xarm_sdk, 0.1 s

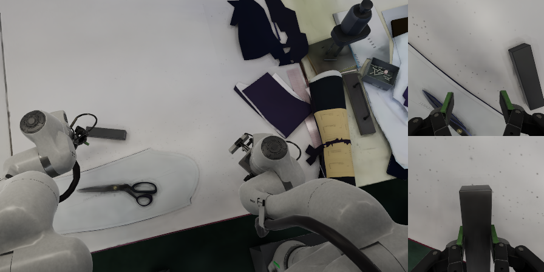R 325 -253 69, -2 -1 -100, 56 -83 0, 38. L 534 341 91, 0 0 -100, 75 -66 0, 71. Camera 161 -23 1267, 27 -6 -96, -23 -97 0
right.set_servo_cartesian([324.7, -252.9, 69.3, -179.9, 1.0, 33.9])
right.set_gripper_position(352)
left.set_servo_cartesian([533.8, 340.8, 91.3, 180.0, 0.3, 48.9])
left.set_gripper_position(665)

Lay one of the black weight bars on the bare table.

right.set_servo_cartesian([321.9, -295.0, 65.6, -180.2, 0.2, 10.7])
right.set_gripper_position(0)
left.set_servo_cartesian([592.4, 284.9, 64.7, 180.0, 0.3, 64.7])
left.set_gripper_position(664)
